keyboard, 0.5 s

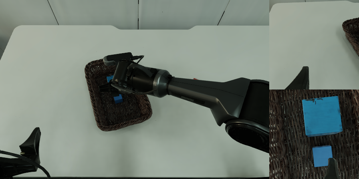R -31 562 322, -6 92 39, 98 -1 18, 46. L -254 377 105, -5 50 86, 100 4 4, 100. Camera 672, 0 87 49, 100 0 0

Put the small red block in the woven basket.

R> d127 f13 w22 k2 e16
